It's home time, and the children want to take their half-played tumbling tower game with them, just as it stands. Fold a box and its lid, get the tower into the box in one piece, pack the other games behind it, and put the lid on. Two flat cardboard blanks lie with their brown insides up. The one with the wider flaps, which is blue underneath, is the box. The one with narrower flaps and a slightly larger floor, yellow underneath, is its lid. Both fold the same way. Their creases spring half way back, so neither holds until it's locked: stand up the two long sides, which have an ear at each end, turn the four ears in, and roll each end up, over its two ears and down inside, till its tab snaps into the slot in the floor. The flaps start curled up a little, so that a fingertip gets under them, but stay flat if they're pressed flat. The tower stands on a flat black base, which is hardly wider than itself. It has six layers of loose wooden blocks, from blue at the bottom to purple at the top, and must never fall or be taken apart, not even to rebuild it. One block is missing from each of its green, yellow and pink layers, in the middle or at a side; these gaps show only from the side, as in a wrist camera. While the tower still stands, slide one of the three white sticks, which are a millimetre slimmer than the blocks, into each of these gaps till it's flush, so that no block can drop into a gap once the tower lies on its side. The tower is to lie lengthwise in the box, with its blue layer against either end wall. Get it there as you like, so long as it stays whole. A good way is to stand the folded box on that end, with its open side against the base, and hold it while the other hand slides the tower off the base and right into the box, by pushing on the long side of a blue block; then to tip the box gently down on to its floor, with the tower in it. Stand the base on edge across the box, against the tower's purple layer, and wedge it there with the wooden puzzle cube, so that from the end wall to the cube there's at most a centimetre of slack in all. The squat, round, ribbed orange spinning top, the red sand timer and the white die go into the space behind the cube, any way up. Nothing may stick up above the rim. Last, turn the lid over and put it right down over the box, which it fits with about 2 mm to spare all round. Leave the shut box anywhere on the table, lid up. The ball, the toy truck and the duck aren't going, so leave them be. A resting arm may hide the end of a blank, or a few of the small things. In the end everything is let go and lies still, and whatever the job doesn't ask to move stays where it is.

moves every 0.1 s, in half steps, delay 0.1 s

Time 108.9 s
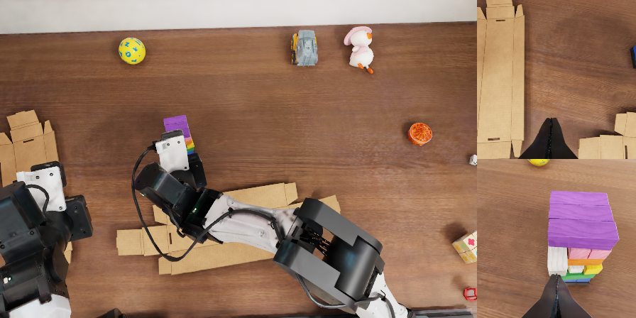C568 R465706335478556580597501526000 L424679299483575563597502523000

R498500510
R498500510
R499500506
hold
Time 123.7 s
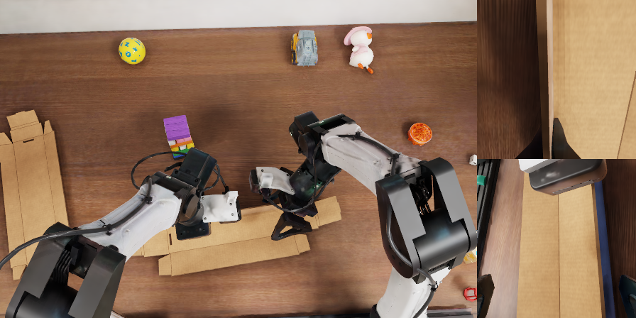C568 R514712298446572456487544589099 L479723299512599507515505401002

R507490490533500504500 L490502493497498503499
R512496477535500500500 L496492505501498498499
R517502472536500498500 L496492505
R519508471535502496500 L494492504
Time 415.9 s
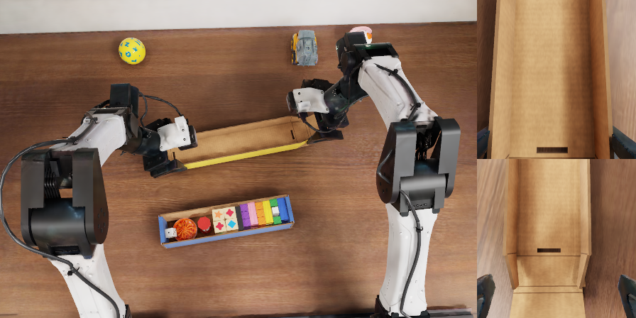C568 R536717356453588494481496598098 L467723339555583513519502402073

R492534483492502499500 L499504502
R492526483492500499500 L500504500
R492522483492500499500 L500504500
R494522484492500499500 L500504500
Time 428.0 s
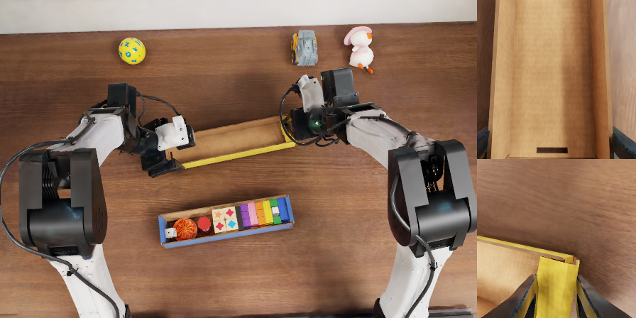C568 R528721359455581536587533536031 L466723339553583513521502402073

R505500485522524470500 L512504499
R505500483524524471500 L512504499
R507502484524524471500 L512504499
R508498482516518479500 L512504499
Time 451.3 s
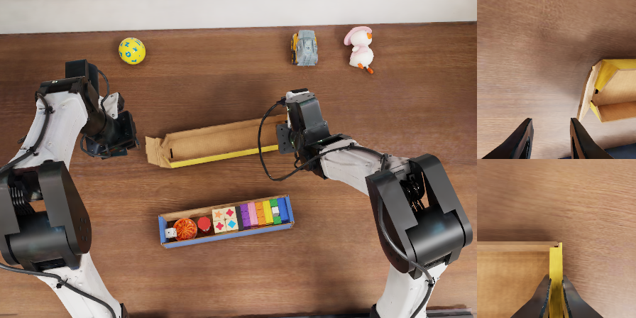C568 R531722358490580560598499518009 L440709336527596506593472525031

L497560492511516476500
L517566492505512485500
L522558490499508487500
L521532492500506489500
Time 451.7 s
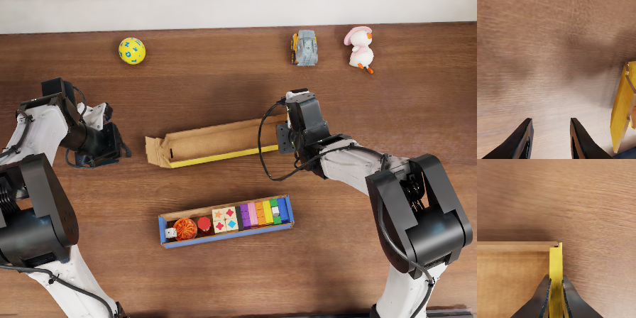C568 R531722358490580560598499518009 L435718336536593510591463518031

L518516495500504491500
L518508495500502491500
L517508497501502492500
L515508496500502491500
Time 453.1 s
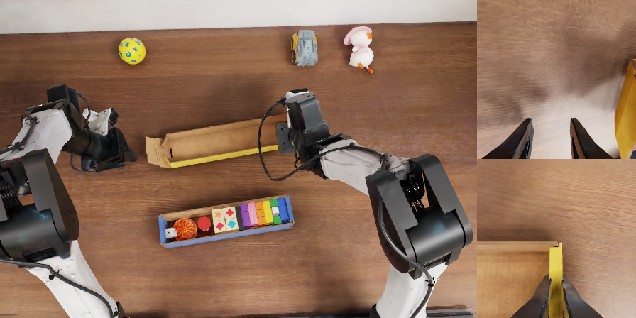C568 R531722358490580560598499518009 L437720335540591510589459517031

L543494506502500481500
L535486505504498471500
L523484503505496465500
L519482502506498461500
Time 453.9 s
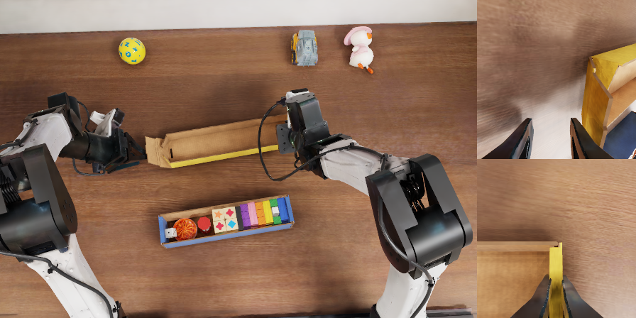C568 R531722358490580560598499518009 L446719336564576514574435514031

L531470514511500455500
L532468516513500456500
L530468520513500466500
L533466524513500475500
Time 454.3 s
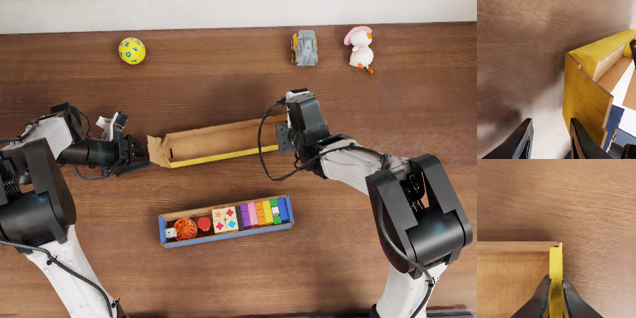C568 R531722358490580560598499518009 L451718336578560515559420512031

L534468522510500483500
L538472519506500485500
L547478517504500491500
L551482514
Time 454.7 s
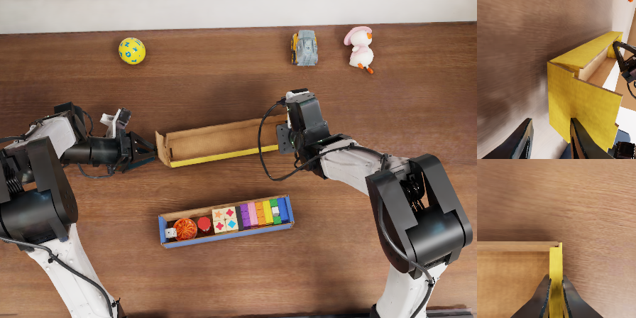C568 R531722358490580560598499518009 L454717338582554517554416508031

L542480508
L529476504494498508500
L523476503493498521500
L522476505494500534500
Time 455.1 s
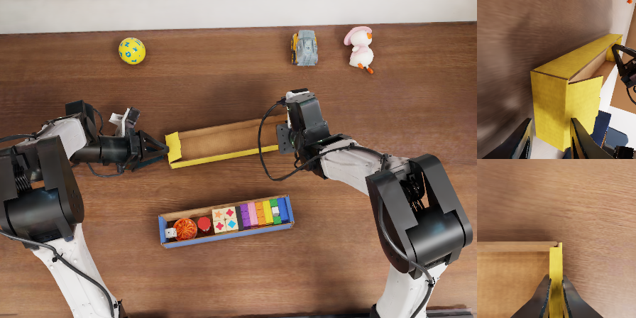C568 R531722358490580560598499518009 L458718339582554517554416510031

L518480504492500542500
L507486503492498547500
L500488504492496547500
L500490504494496548500
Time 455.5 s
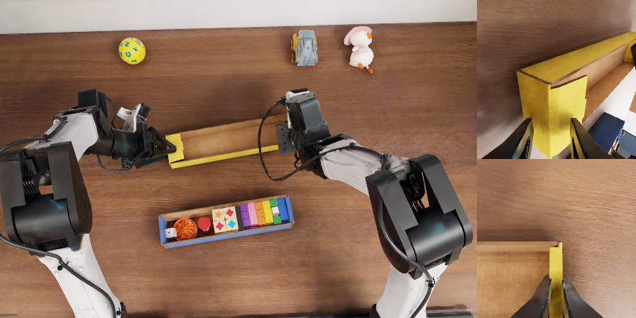C568 R531722358490580560598498518009 L461717339571569513568427512031

L498490505494496548500
L497488507495496546500
L497486512497494547500
L496482514497494547500
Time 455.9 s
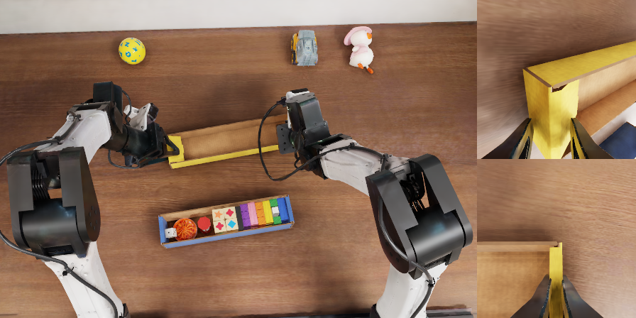C568 R531722358491580560598498518009 L462720338553584509583446515031

L495476515499494548500
L495474517499496546500
L494476519502496545500
L493476521503494543500
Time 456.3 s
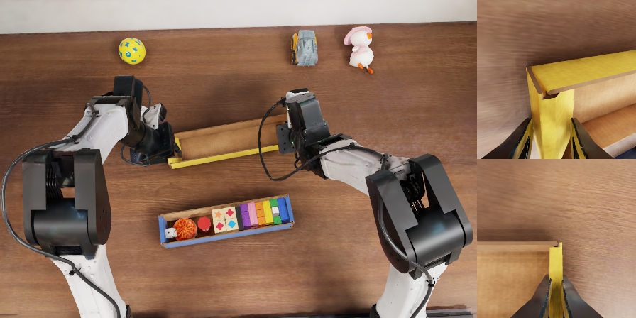C568 R531722358491580560598498518009 L463721338537593504591463516031

L493478521503494543500
L493480521503494543500
L493484521501494542500
L493488521501494531500
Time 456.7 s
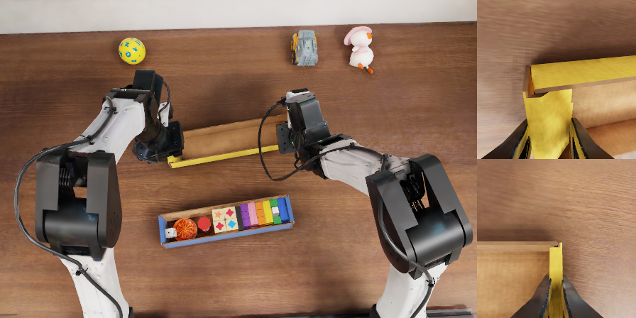C568 R531722358491580560598498518009 L463721338518598502597482516031

L491490520504494519500
L494486519506494511500
L495484517505494509500
L495484515505494509500
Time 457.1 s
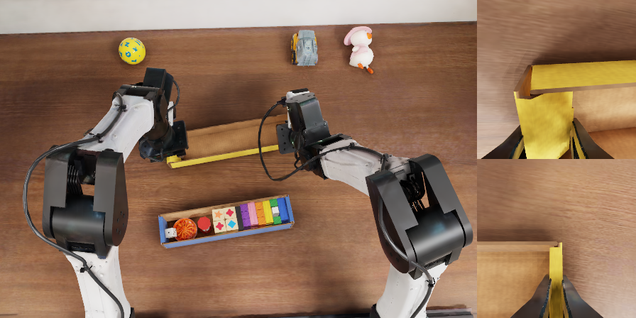C568 R531722358491580560598499518009 L463721338511599500598489517031

L496484518506496507500
L495486515506496507500
L498490510
L499492508
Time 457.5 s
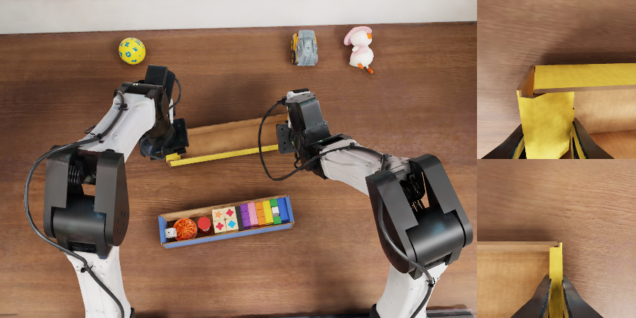C568 R531722358490580560599500516009 L463720339508600501598492518031

L498494505
L500494504
L498496504
L498496504
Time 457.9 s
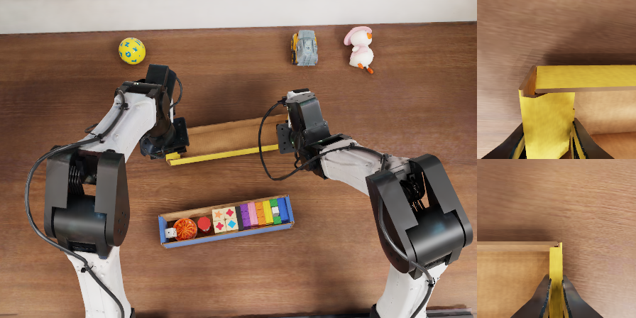C568 R531722358490580560599500516009 L463720339507600502598493519031

L498496504
L499496502
L499496502
L499496502
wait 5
L497500501500500504492
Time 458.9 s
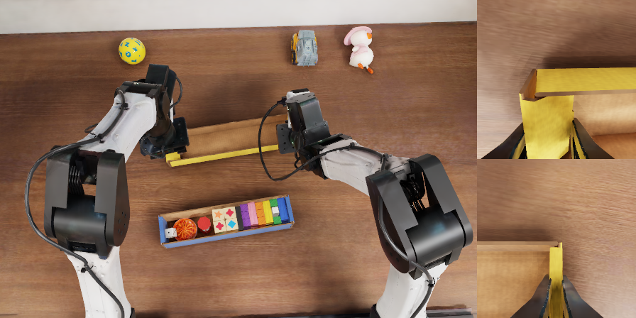C568 R531722358490580560599499517009 L463720340507600502598493519031

L496502500498500510492
L493504501499500513484
L492506499498500514485
L494510495495500511488
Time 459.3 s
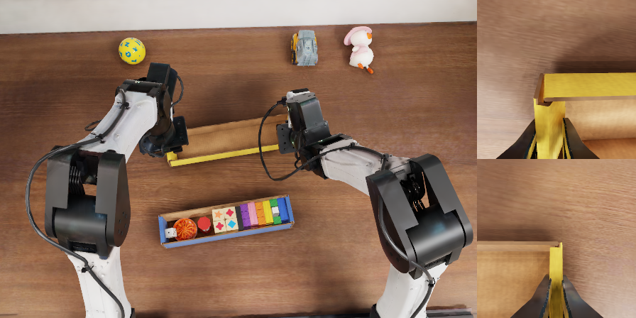C568 R531722358490580560598499517009 L461719340502600503598498519015

L498510495494502508491
L502510496496500505493
L503512499497498501493
L503512499497498501495
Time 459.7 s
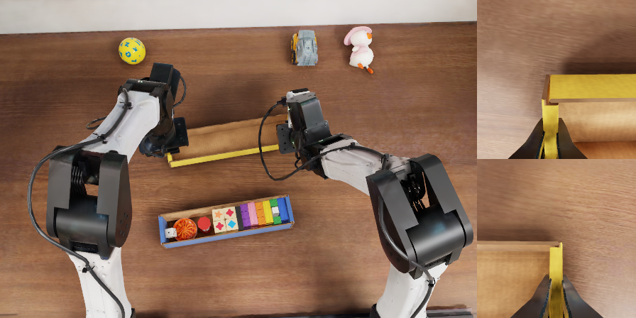C568 R531722358490580560598499518009 L460719339497600502598502518008

L503512499497498501495
L503512499
L503512499
L503512499
L503510499
L501508498
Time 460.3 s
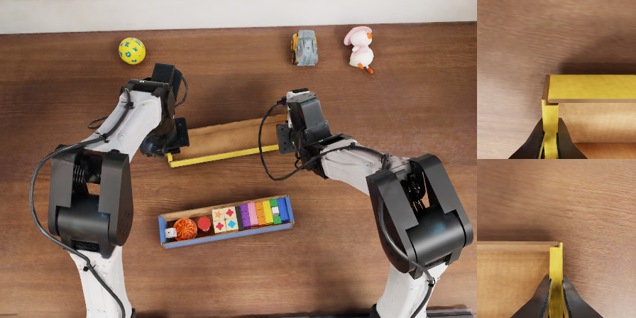C568 R531722358490580560598499518009 L460719340496600502598504518008

L501506498
L501504498
hold
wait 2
L501502498498498499523
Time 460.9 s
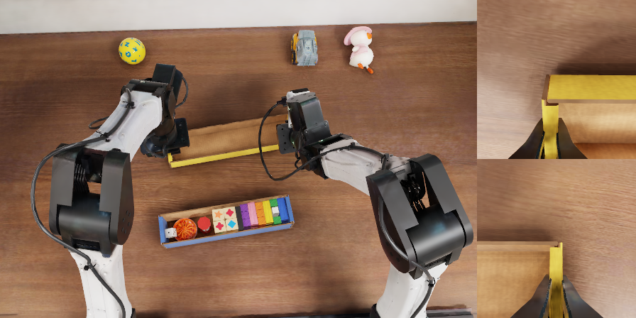C568 R531722358490580560598499518009 L460720340496600501598504518008

L503502497498500499523
L502500496498502499515
hold
L499498497500506500500
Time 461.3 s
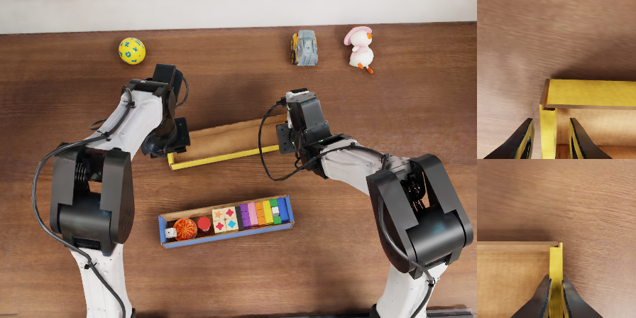C568 R531722358490580560598498520009 L461720340496600501598503521029

R500498500499506502492 L499498497500506500500
R500498500499506502492 L499498497500506500500
R500498500501506503492
R500498500501506503492
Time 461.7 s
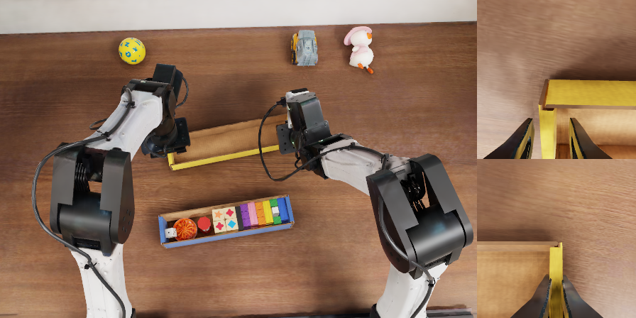C568 R531722358490580560598498520009 L461720340497600501598503520029

R502498501499506502492
R503500499499506502492
R502498501501506503492
R500498500501506503492
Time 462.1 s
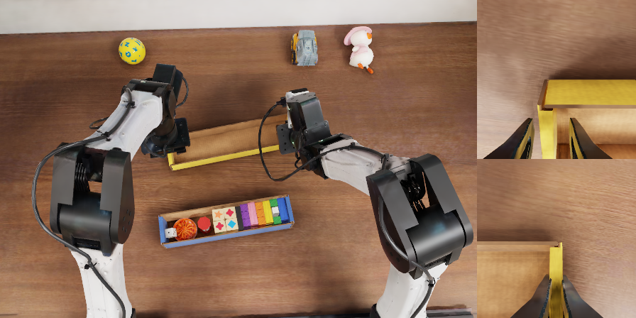C568 R531722358490580560598498520009 L461720340497600501598503519029

R500500500499506502492
R501500498499506502492
R502498501501506503492
R500498500501506503492
R501500498499506502492
R501500498499506502492
R502498501499506502492
R502498501501506503492
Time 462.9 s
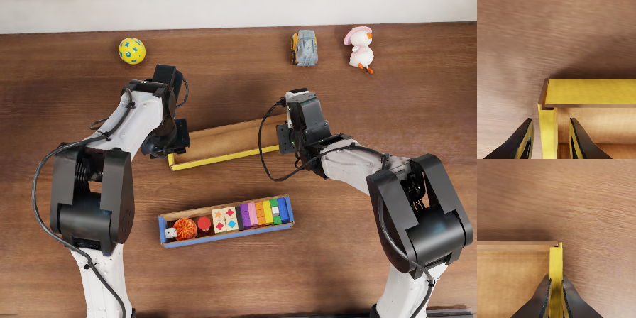C568 R531722358490580560598498520009 L461721339496600500598503519029

R500498500501506503492
R500498500499506502492 L500470500500500500540
R503500499499506502492 L500444500500500500540
R494498499499506506492 L483406503503500499540
R486500496497504512492 L467376516510500498531
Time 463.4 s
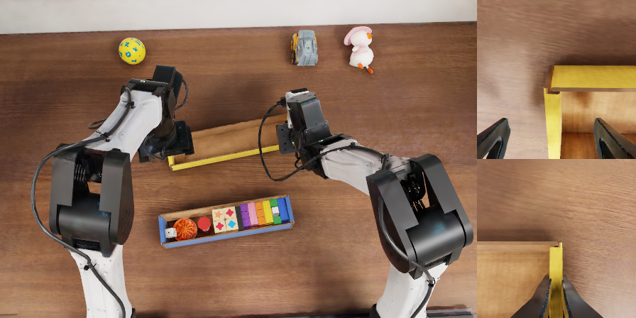C568 R531722358490580560598498520009 L460718337496600496598505518075

R483488495493502525492 L424390512513500499518
R478476495489502539492 L388422505512500499500
R476460494486502555492 L369440490
R476446494486504566492 L369444479
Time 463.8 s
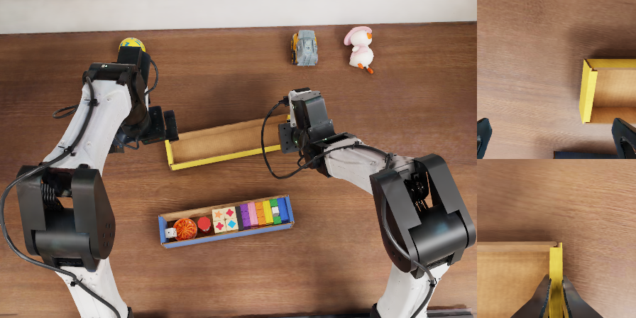C568 R531722357483580557598506520009 L447703337497600501598503521099

R471438500487506573492 L419456514518508495500
R471430507490510577492 L466464557541512487500
R461422513494510578492 L516480588555514480500
R452416520496510577492 L551496582553516473500
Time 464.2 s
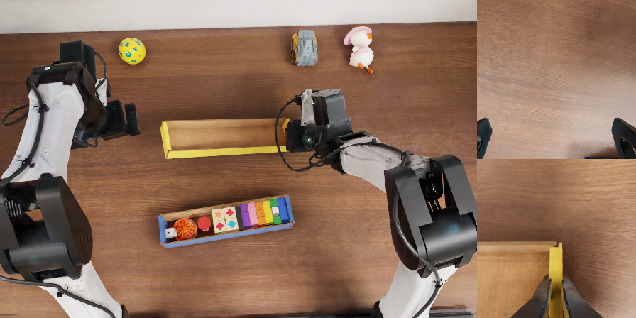C568 R527720354456576548589542517009 L433697344500598520598496520099

R446416518496508577492 L569504572551518470500
R448424510492506577492 L575502564550520467500
R452434499485500574492 L583486554551524468500
R457444489476496573492 L590476544551526468500
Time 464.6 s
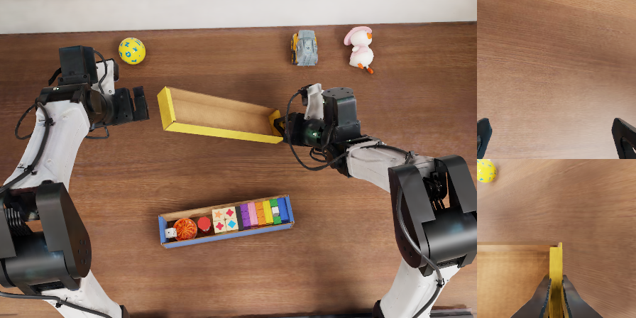C568 R519712355434558548572568517009 L440698357513587548598480510099

R458446481474490569492 L592466530550530467500
R459444473473486567492 L594462520547532468500
R465446465471480561492 L595456503547534468500
R472450459470476557492 L597450488549536469500
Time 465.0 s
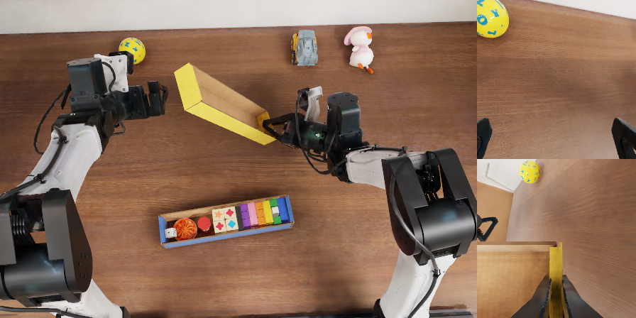C568 R511707351415536538544588515009 L452692364531563571594469486099

R480456456472476549492 L597446469545540472500
R484460453473474541492 L594444456542542475500
R491466461477478531492 L591444442543544477500
R495470472485482524492 L590442431544544480500
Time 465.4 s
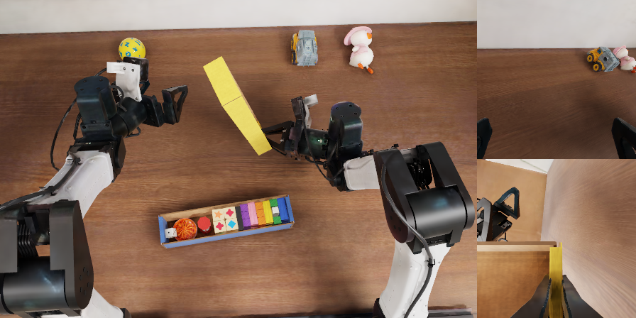C568 R506703342403516520519598510009 L466681361553529579584469455099

R501474487489490515492 L587448412540546483500
R504476502491498509492 L583450401539548487500
R506474511498502505492 L579454386540550489500
R506476516500504504492 L575458376543550493500
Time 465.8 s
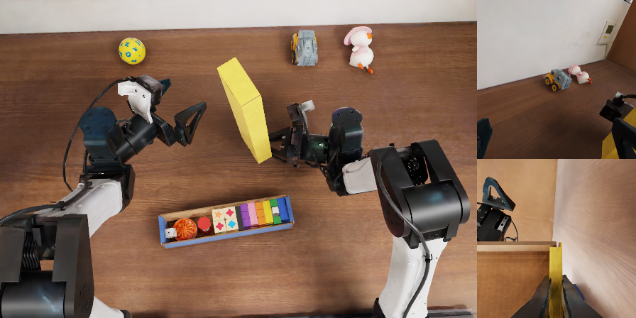C568 R506703338402512514513599506009 L476672349569505572572481433099

R505478518501506503492 L572468372537548497500
R504478519501506503492 L569476375533546499500
R503478517501506503492 L575484430518532499500
R502480516504506502492 L579494485504520502500
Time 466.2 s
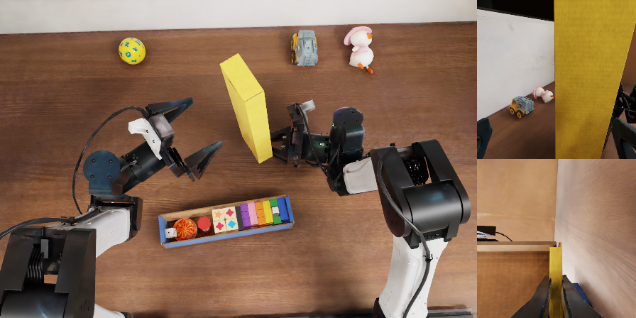C568 R506702338402511514512599504009 L487664329584486553554501416099

R502482514504504502492 L571496518497508501500
R501486513506504501492 L555488538
R501486513506504501492 L545490546501494498500
R500486511506502501492 L543500550498492499500
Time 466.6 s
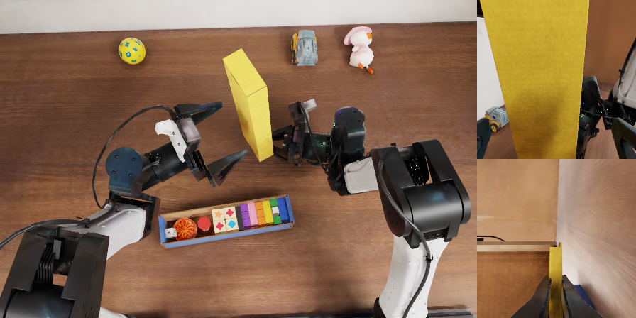C568 R507701339402511515511599504009 L499662327589486544545502411099

R499488508 L538504548498492499500
R500490504 L533502543498492499500
R499492502 L521504536497494501500
R500494500 L511506529497494501500
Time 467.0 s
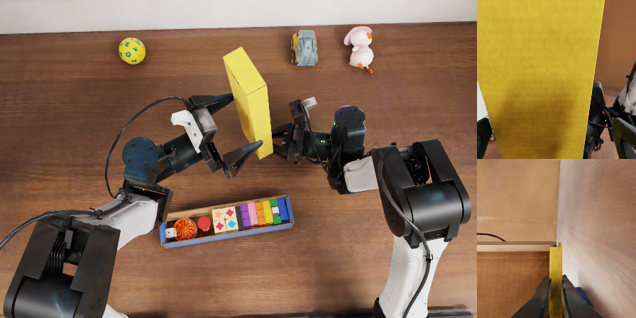C568 R507701340402510515511599505009 L504661331588486545546502411099

R500494500 L507508525
R500496500 L505508522
L508508521
L508508521
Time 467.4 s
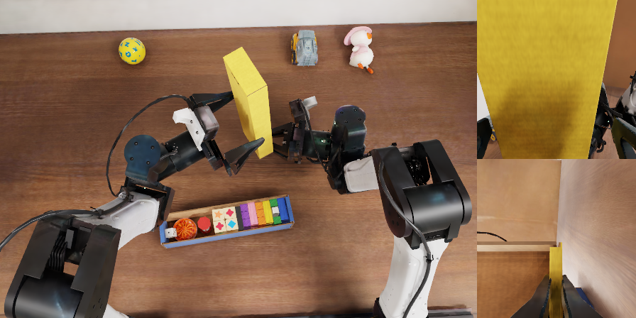C568 R507700340402510516511599505009 L505661332588486546547502412099

L506508516
L502506510
L502502505
hold
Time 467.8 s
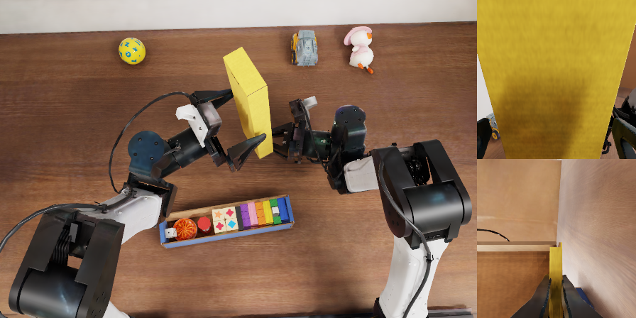C568 R507700340402510516511599505009 L505662334587486547548501412099

hold
hold
hold
L500502500500500500495
L500502500500500500495
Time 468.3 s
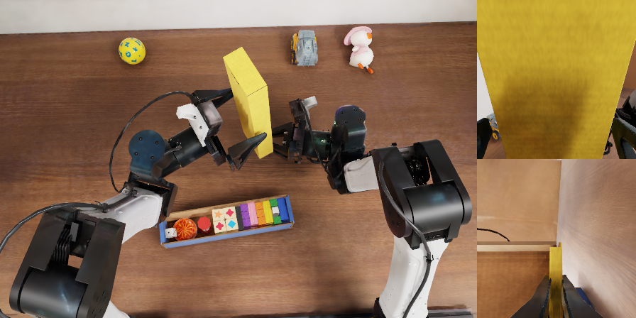C568 R507700340402510516511599506009 L506662334587487548548501412097

L500500500500500500493
L499498497500500500493
L499498497500500500493
L499498497500500500493
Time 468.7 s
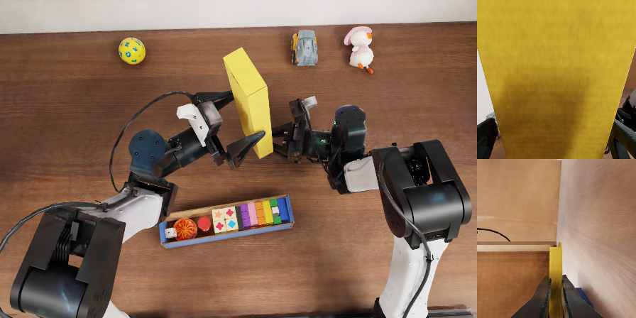C568 R507700340402510516511599506009 L506662334587487548548501412088

L499498497500500500493
L499498497500500500493
L499498497500500500493
L499498497500500500493
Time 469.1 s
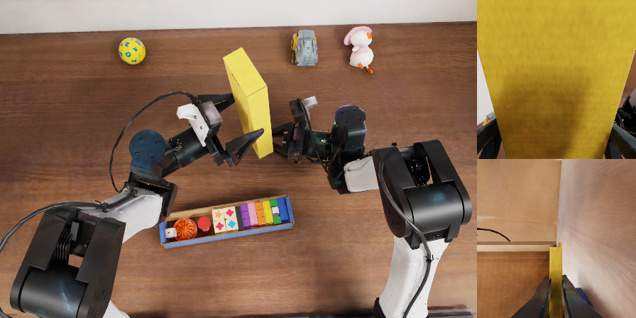C568 R507700340402510516511599506009 L506662334587487548548501412078

L498498499500500500493
L498498499503500499493
L498498499501500498495
L498498499500500500495
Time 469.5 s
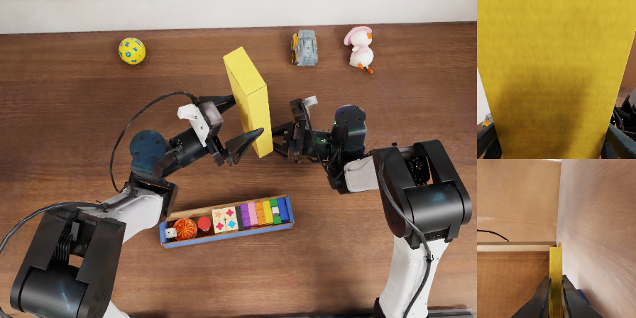C568 R507700340402510517511599506009 L506662334587487547548501412073

L498498499500500500506
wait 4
R499500497500500500522
R499500497500500500522
R499500497498500499516
